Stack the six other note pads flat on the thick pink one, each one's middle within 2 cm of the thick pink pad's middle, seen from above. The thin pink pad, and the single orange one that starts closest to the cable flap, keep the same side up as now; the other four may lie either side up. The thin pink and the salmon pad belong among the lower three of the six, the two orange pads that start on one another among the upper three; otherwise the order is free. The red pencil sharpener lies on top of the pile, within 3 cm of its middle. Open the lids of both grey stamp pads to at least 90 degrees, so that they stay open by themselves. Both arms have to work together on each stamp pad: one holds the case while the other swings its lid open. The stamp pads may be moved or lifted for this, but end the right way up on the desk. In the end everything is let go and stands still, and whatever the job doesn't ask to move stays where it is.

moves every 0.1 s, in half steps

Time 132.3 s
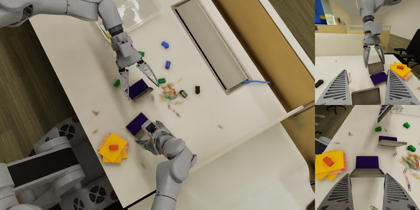C575 R490821304467588534572501569104e482722202 L487799340539538416409500458119e384723398

R500512500
R500508500500498500516 L496510500
R503506499500498500516 L496508500
R503502499500500500511
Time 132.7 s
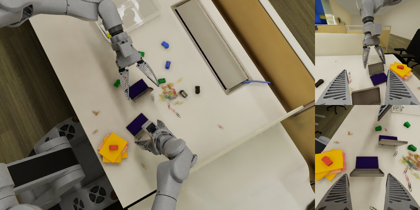C575 R490822304467588534572501569117e482723202 L487799340539538416409500458119e384723398

R501498498
R507482492
R511466488
R520450488
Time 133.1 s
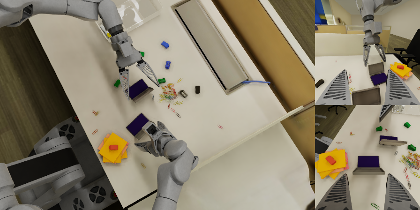C575 R490818302466588533572502569117e482722200 L487799340539538416409500458119e384723398

R520448493 Le509490500
R517454493 Le509490500
R513468498 L505492503
R512472499
